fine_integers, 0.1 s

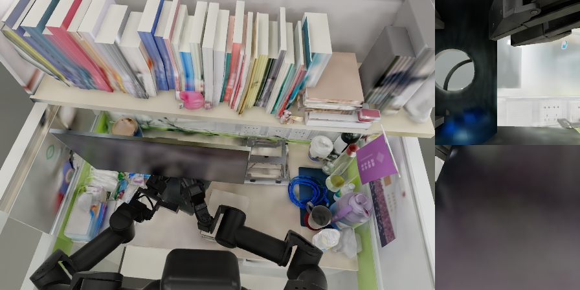R 467 111 246, 88 47 -7, 47 -88 0, 21. L 513 182 203, 92 -39 7, 6 -4 -100, 89. Camera 26 -26 1264, 49 2 -87, 8 -100 2
46694,11095,24631,-20214,-5035,-18896,2149,51299,18206,20327,-9639,14340,-15470,8929

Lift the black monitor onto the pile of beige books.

46341,10164,24601,-20055,-4770,-18872,2172,50966,17163,20840,-9521,14336,-15434,9427
